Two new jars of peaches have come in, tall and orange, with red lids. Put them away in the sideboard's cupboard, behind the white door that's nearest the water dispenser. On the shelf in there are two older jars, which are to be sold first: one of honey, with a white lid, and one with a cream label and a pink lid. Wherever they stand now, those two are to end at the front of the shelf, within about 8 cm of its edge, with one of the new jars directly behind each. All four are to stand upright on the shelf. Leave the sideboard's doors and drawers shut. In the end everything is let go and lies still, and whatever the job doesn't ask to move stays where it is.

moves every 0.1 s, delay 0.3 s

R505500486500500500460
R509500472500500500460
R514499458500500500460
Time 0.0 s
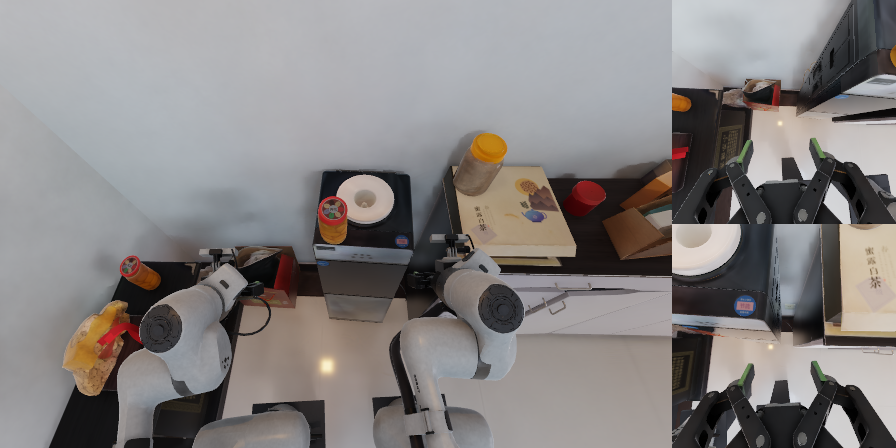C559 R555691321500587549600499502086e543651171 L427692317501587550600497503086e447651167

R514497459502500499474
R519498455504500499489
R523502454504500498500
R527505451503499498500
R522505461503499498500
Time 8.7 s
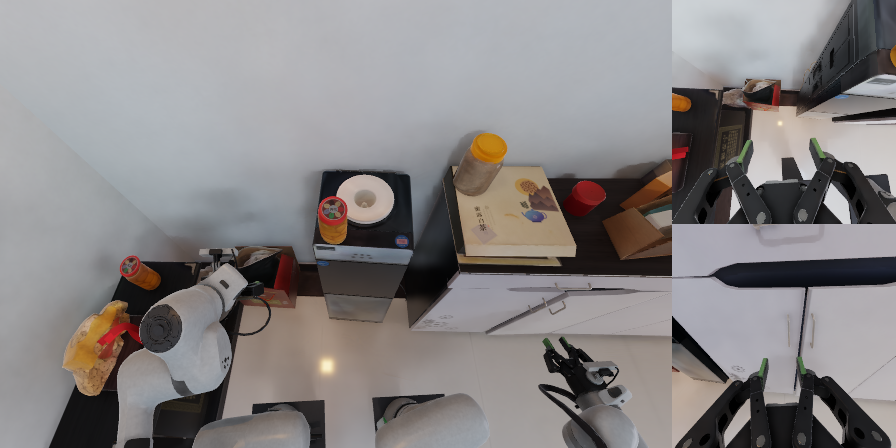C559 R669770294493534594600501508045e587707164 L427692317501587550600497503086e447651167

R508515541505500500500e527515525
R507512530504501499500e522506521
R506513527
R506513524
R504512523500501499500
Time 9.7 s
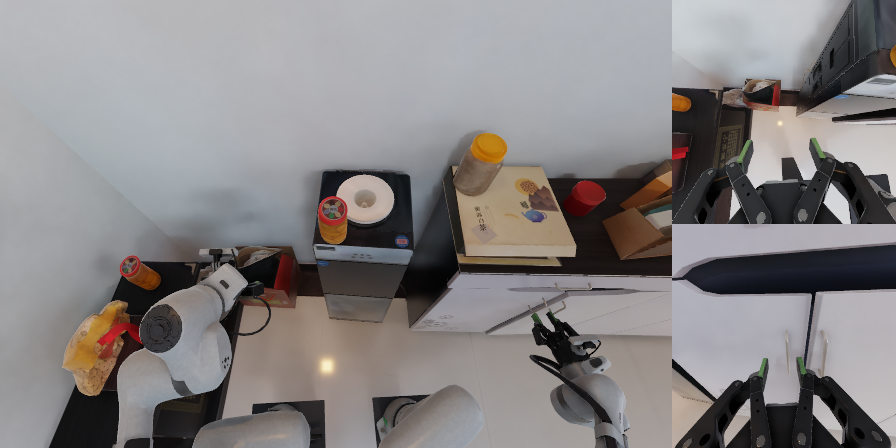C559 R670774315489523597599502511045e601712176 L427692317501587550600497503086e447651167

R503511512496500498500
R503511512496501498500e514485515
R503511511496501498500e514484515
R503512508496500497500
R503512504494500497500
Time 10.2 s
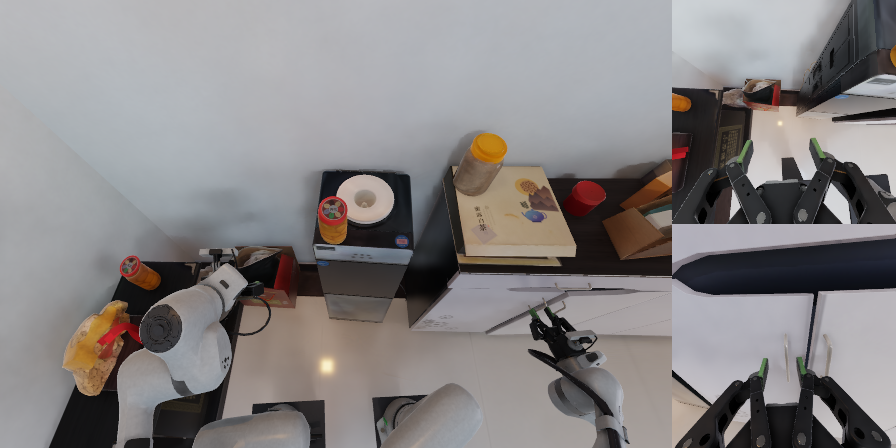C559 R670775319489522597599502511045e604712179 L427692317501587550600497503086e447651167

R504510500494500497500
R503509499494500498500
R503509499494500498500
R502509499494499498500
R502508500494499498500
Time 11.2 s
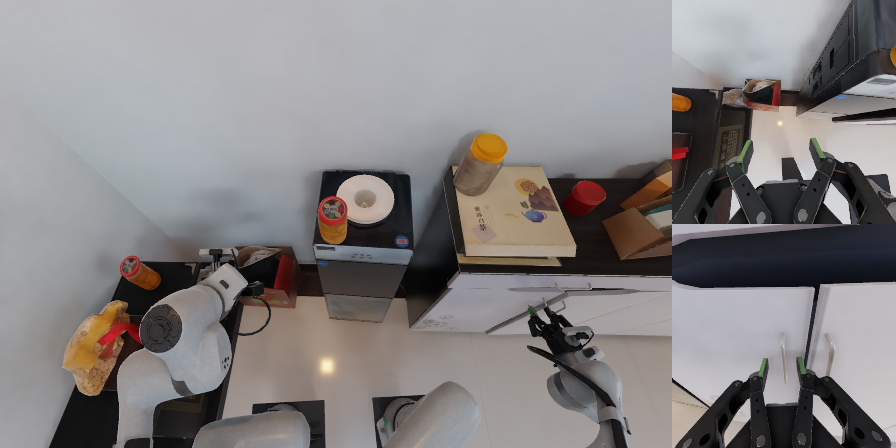C559 R671778322490525596600500510045e607709182 L427692317501587550600497503086e447651167

R499500500502501501460
R499499500502501501460
R500497501502501500460
R500497501502501500470
R500497501502501500485
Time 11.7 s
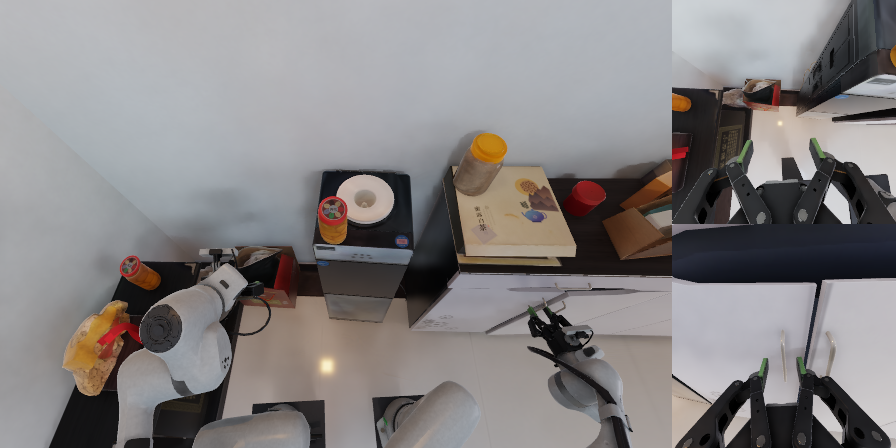C559 R671779321490528596599500511038e607707183 L427692317501587550600497503086e447651167

R497497502502500501494
R497497502502500501494
R497497502502500501494
R497497502
R497497502
R497497502
R497497502
R496497496
R495497490502501500494
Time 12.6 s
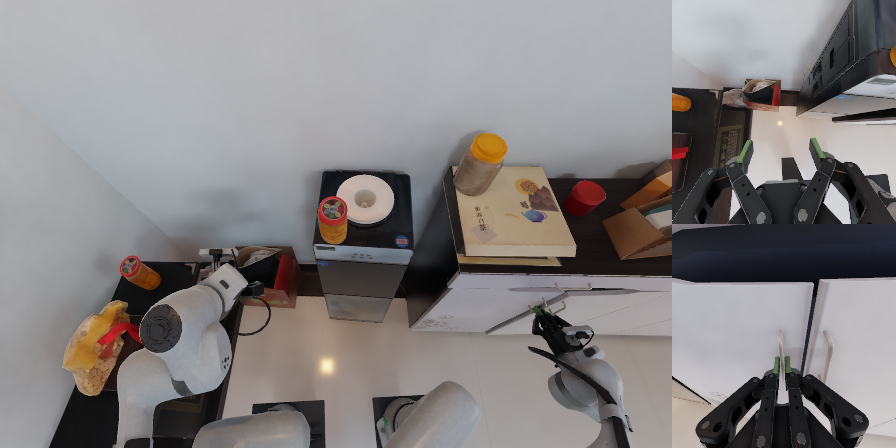C559 R672779321491528596600500510007e607707183 L427692317501587550600497503086e447651167

R493497478
R492497466501502499494e481488477
R488497452500503499494e473482468
R484497440499504499494
R483497437498504499494
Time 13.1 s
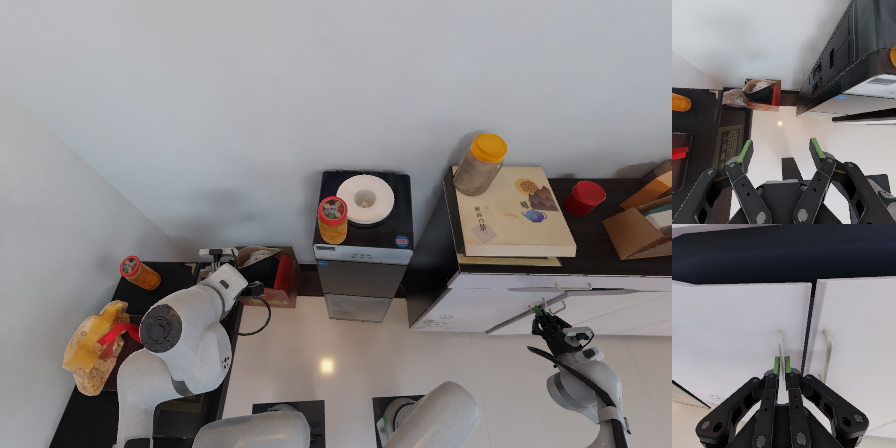C559 R672779321492525596600501508007e606709181 L427692317501587550600497503086e447651167

R478497433497504499493
R476498434496503499493
R474498438495502500493
R471498439494502500493
R468498439493502500493
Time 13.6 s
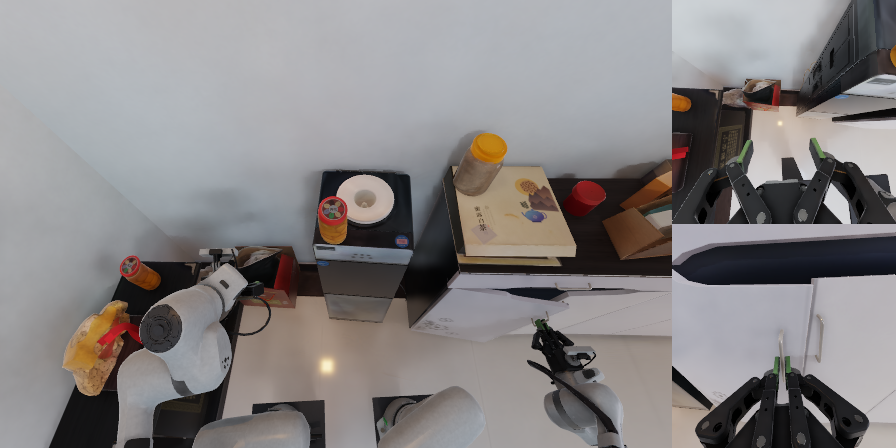C559 R669779307499521598600500501008e597710172 L427692317501587550600497503086e447651167

R466498441493501500493
R462498441493501500492
R459498441493501501492
R458498444493501501492
R454498445493501501492
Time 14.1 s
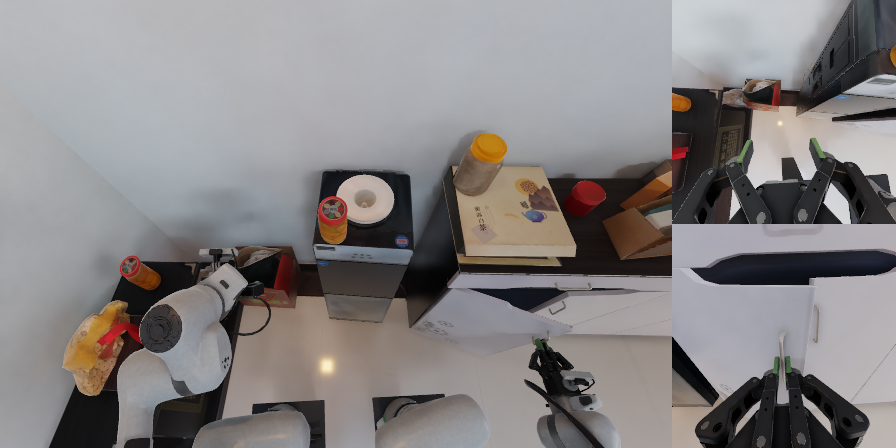C559 R663779291506520598600500494008e583707162 L427692317501587550600497503086e447651167

R452499446493501501492
R451499449494500501492
R447499450494500501492
R444499452494500501492
R444499455493500501492
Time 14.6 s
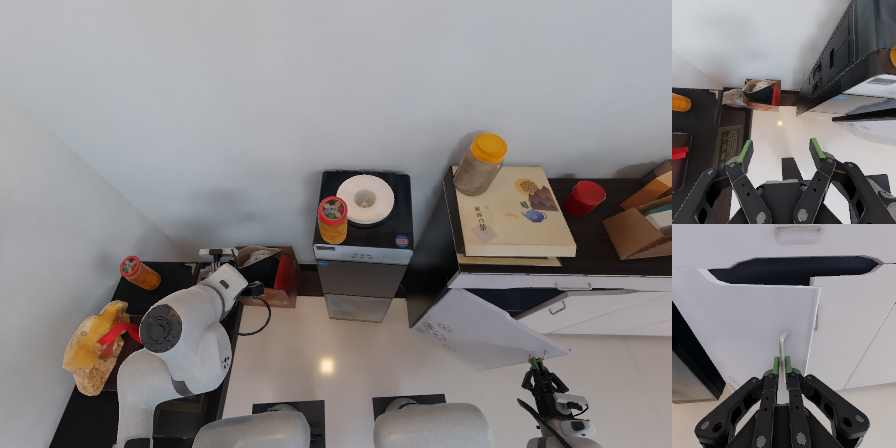C559 R654778276512520597599500488009e566702155 L427692317501587550600497503086e447651167

R441499457493500502491
R439499460493500502491
R440499463494499502491
R448500471494498502491
R451500476494497502491
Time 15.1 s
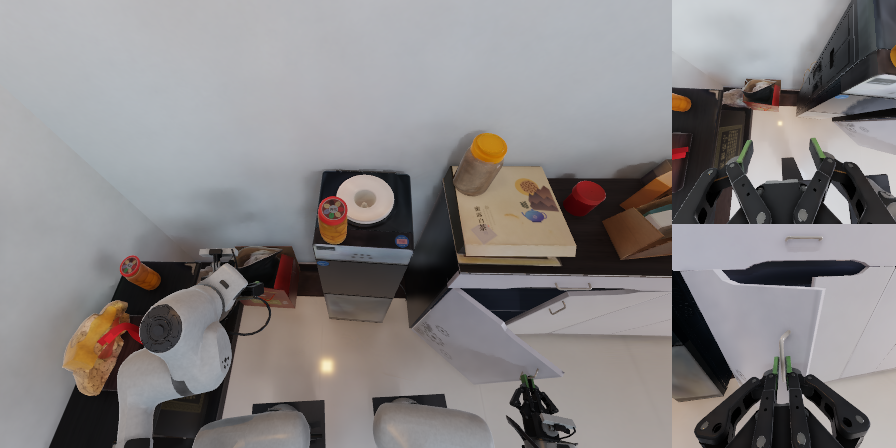C559 R642778264519520596598499481009e549696152 L427692317501587550600497503086e447651167

R455500480494497502491
R457500483494497502491e471463511
R458500484495496502491
R460500486495496503491
R461500487496496503491
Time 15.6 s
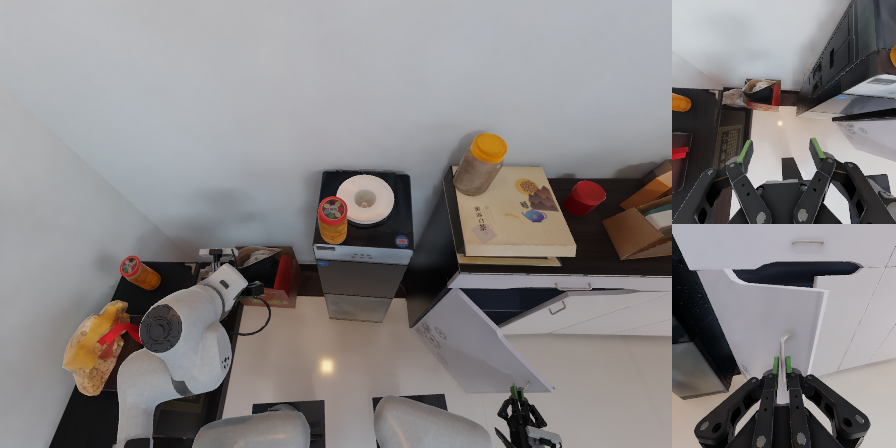C559 R632778256523521595597499477010e535690152 L427692317501587550600497503086e447651167

R463500489495496503491
R464500489495495502491
R464500490495495502491
R465500490496495502491
R467501491496495502491
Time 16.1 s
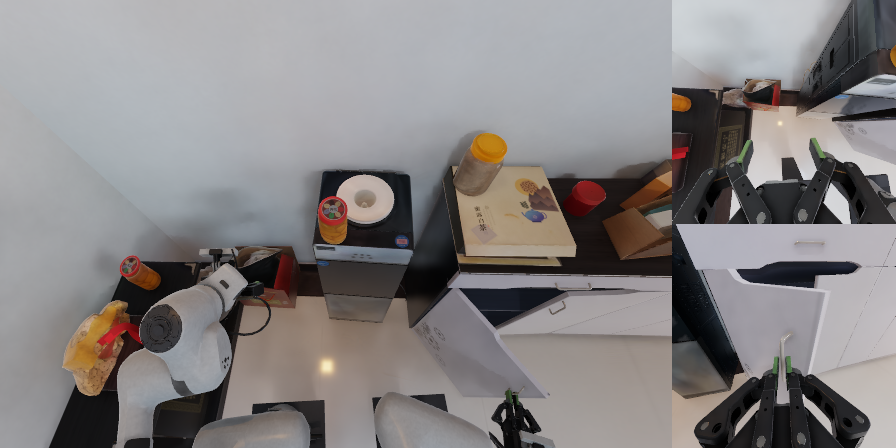C559 R627778253525522594597499475010e529688154 L427692317501587550600497503086e447651167

R470501493496495502491
R472501494496495502491
R473501494496495503491
R473501495496495503491
R473501495496495503491
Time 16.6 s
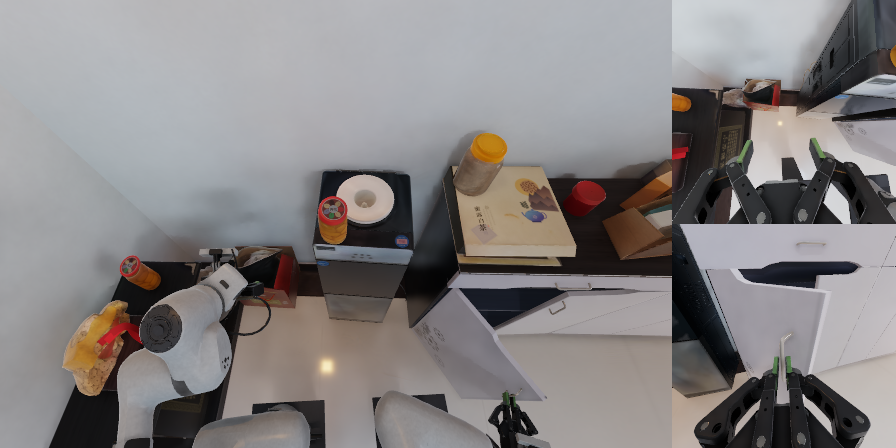C559 R625778252525522594597499474010e526686155 L427692317501587550600497503086e447651167

R473501495496495503491
R473501495496495503491
R474501495496495502491
R476501496496495502491
R478501497496495502491
R479501497496495502491
R479501498496495502491
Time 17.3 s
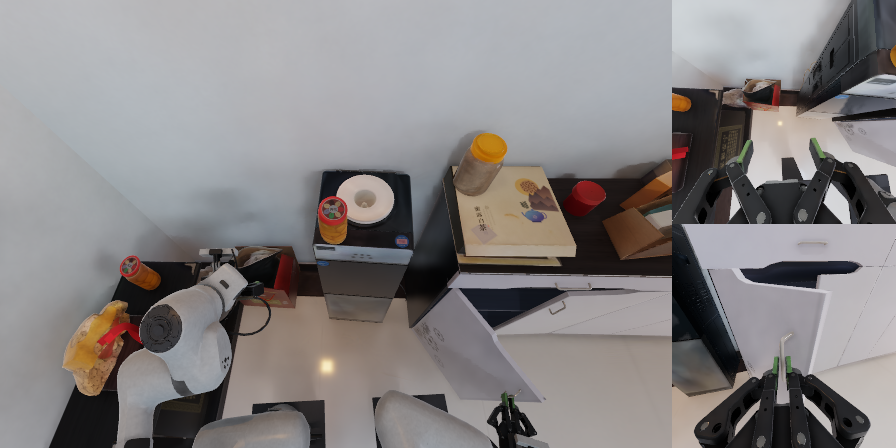C559 R624778252525522594597499475010e526685155 L427692317501587550600497503086e447651167

R479501498496495502491
R479501498496495502491
R479501498496495502491
R479501498496495502491
R479501498496495502491
R479501498496495502491
R479501498496495502491
R479501498496495502491
R500500500500500500491
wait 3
R500500500500500500515
R500500500500500500515
R500500500500500500515
R502503497499501501507
R504508492498503502500
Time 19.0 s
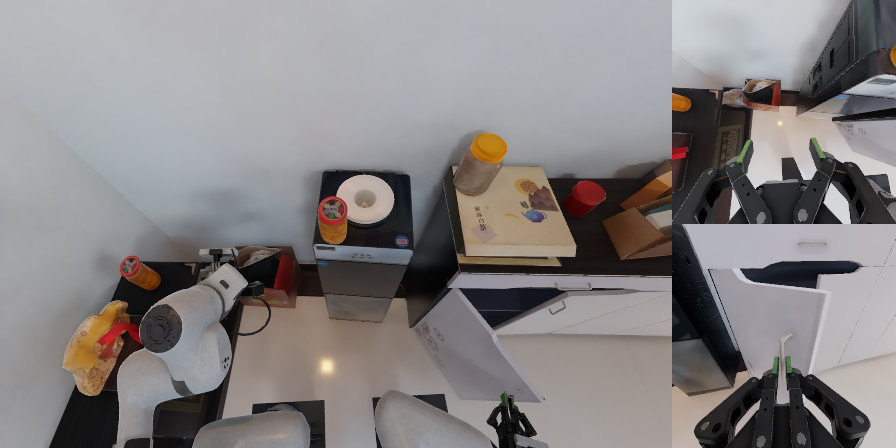C559 R623777252524522595597499475014e525685155 L427692317501587550600497503086e447651167

R505510491498503502500
R504510491498503502500
R503509493498502502500
R501507495
R501505497
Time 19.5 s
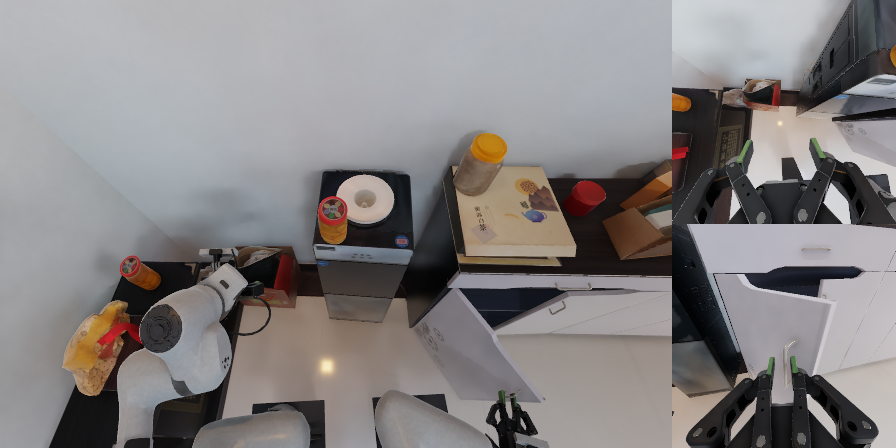C559 R623776253524521595597498476025e525685155 L427692317501587550600497503086e447651167

R500503499
R496502486
R492501472
R490500468
R496500461499495501500
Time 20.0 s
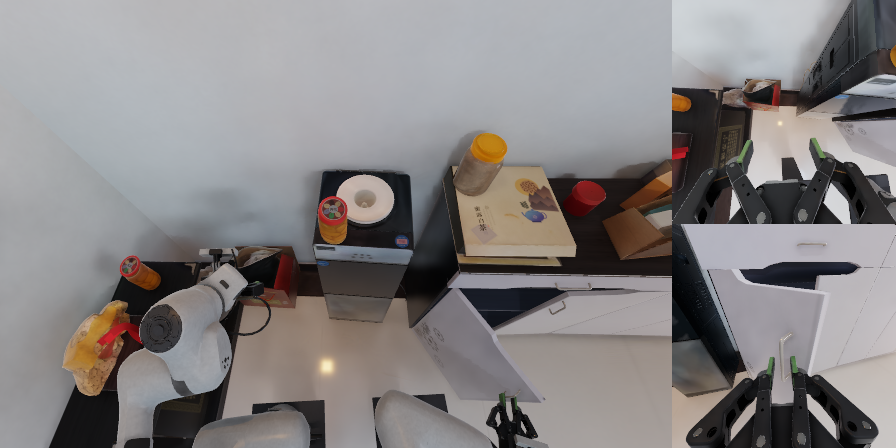C559 R624777251526522594597498474025e525685155 L427692317501587550600497503086e447651167

R502500459498490501500
R517500471496484501500
R531501483495480502500
R531503496494480503500
R536504509494478503500
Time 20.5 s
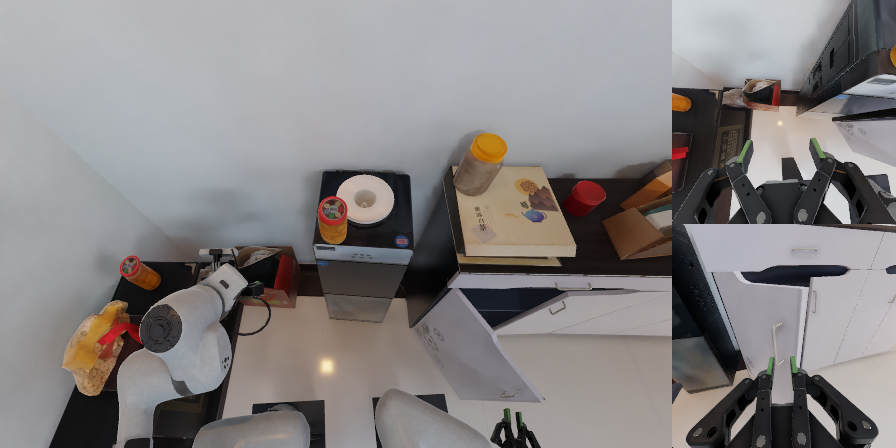C559 R625777239525520595597498475025e525684156 L427692317501587550600497503086e447651167

R538504516495478502500
R532502514497481502500e558517498
R531502519498482502500e555523500
R530502524500482501500
R525502522501485501500
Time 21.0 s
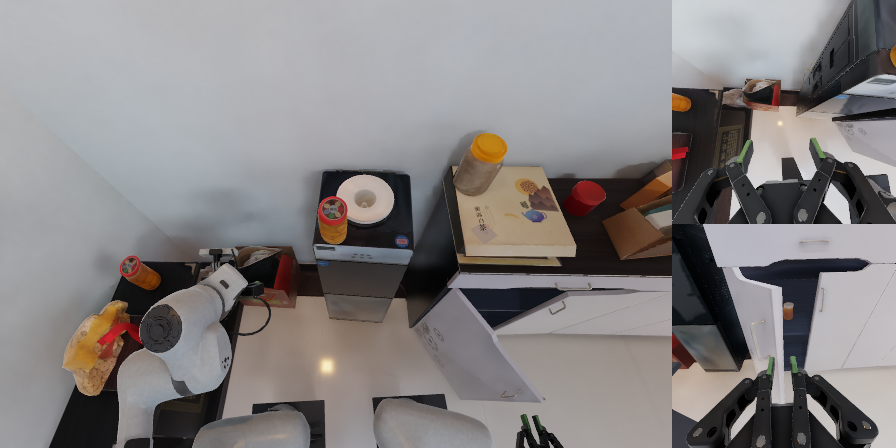C559 R637777239504525597600499496025e545683154 L427692317501587550600497503086e447651167

R515503530501482501500
R504503536501479501500
R498502530500481501500
R485502526499482501500
R473502520499483500500
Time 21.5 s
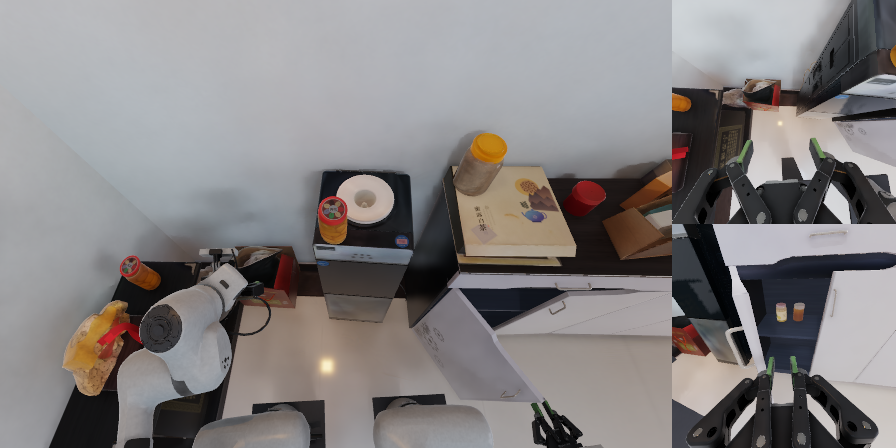C559 R646777248485526595599499516025e564687156 L427692317501587550600497503086e447651167

R468501514499485500500e502509499
R461501504499488500500
R454501497499491500500
R445500489499493501500
R435499483499493501500
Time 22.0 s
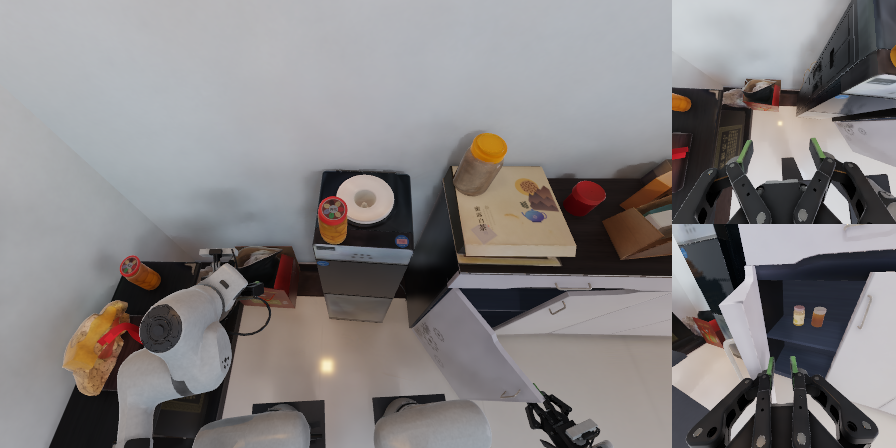C559 R641778258467525591594499535024e573689158 L427692317501587550600497503086e447651167

R426498480499493501500
R421498479499492501500
R421499481498491500500e452479493
R425499483497490500500e458477497
R431499486497490500500
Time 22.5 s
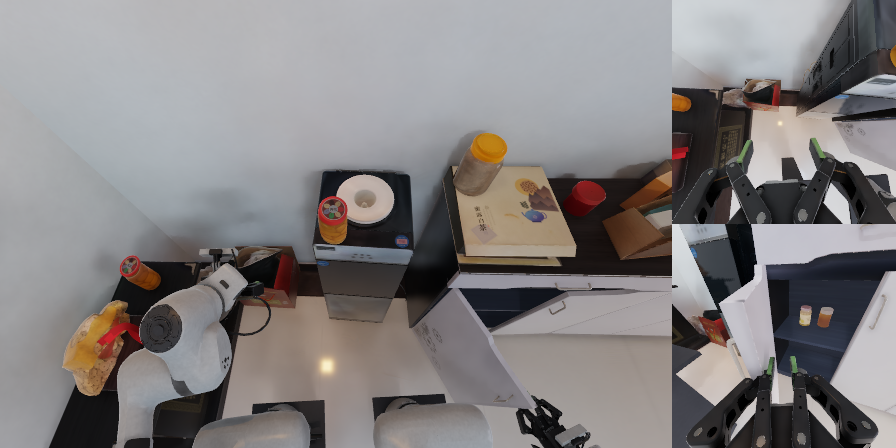C559 R632778254466524591594499535024e566689156 L427692317501587550600497503086e447651167

R443499491497490500500
R447500492497490501500
R451500492496490501500
R452501492496490501500
R453501491496491500500
